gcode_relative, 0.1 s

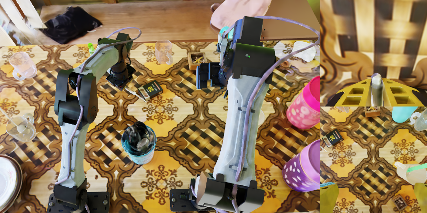R 269 -250 322, 47 -2 -88, -4 -100 0, 94. L 448 65 47, 7 -2 -100, 75 -65 6, 12. Camera -121 -70 878, 49 -1 -87, -3 -100 -1

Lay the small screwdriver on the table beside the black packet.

T2 G91 G1 X-0.1 Y-0.1 Z-3.1 A0.0 B0.2 C0.0 S0.0
